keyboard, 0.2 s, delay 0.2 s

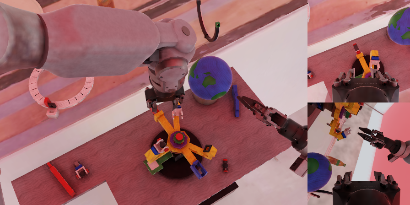R 232 747 394, -84 -23 49, -4 -88 -48, 58. L 27 770 376, 1 100 7, 99 -2 15, 42. Camera 882, 0 89 46, 100 0 0

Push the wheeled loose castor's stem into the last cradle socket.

R> d22 r3 s3 e8 j7 x1 L> a48 f10 s16 k2 q5 l1 x11
